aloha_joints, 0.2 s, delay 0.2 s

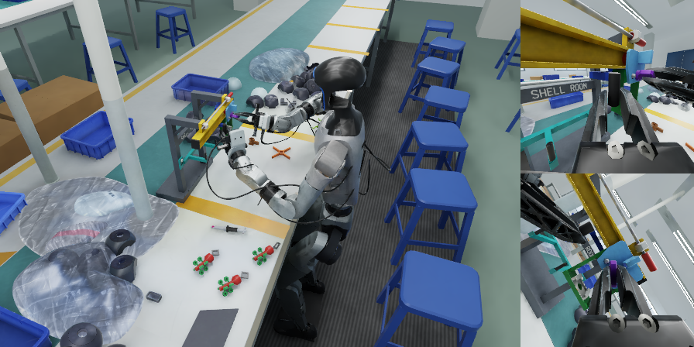R joints -41 -59 53 -32 0 27 -35, 355 -75 255, 87 40 28, -5 -49 87, 8. L joints -32 17 -15 -1 -26 1 -21, 377 -5 234, 65 -69 33, -72 -69 -2, 14. Camera -34 966 893, 22 -75 -63, -96 -28 0
[-0.555, 0.300, -0.265, -0.024, -0.461, 0.012, -0.370, 0.17, -0.724, -1.036, 0.924, -0.559, 0.001, 0.466, -0.610, 0.09]

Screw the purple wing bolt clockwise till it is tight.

[-0.553, 0.301, -0.264, -0.024, -0.461, 0.012, -0.373, 0.00, -0.717, -1.048, 0.930, -0.583, -0.001, 0.481, -0.620, 0.00]
